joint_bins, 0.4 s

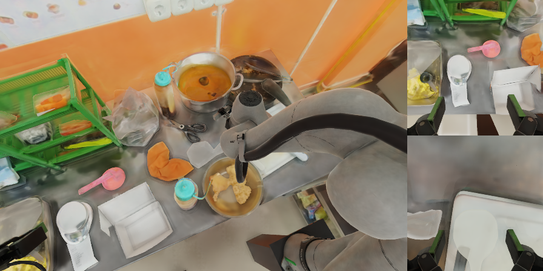R joints 10 19 -5 -138 4 157 -17, 495 -262 20, 0 0 -100, 36 -93 0, 91. L joints 5 -62 7 -160 2 127 10, 352 367 385, 48 0 -88, 2 -100 2, 90. Camera 215 3 878, 38 -16 -91, -38 -92 0

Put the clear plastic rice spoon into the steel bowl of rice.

128 128 128 129 128 125 128 143 128 128 128 128 128 128 128 253
